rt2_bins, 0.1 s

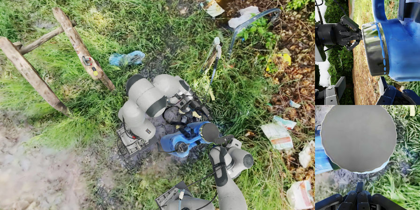R 360 -90 373, -3 37 -93, 96 -25 -13, 0. L 419 83 423, 18 -95 -25, -3 24 -97, 65. Camera -28 3 1780, 15 24 -96, 85 -53 0

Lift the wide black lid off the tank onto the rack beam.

0 129 132 129 128 128 128 255 127 125 128 128 128 128 69
